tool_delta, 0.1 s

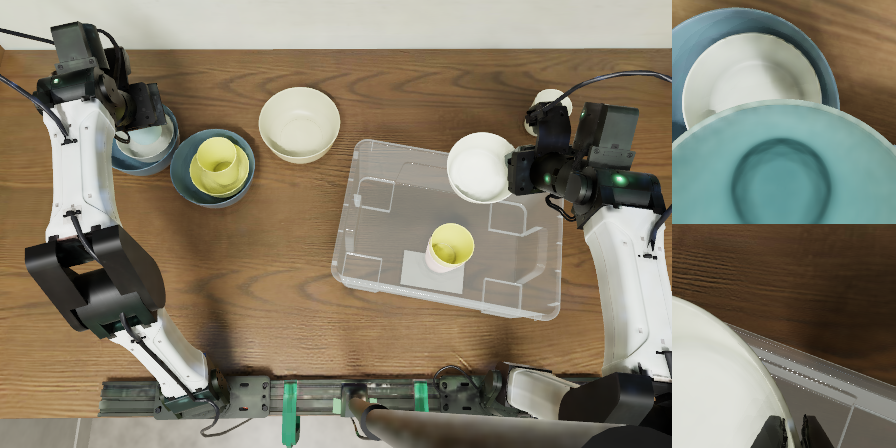R 294 682 344, -22 78 58, 97 14 19, 7. L -349 710 445, -13 88 46, 97 1 25, 76. Camera 904, 1 95 32, 100 -1 0

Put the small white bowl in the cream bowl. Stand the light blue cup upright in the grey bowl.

R549449532499504506493 L526472531502501492482
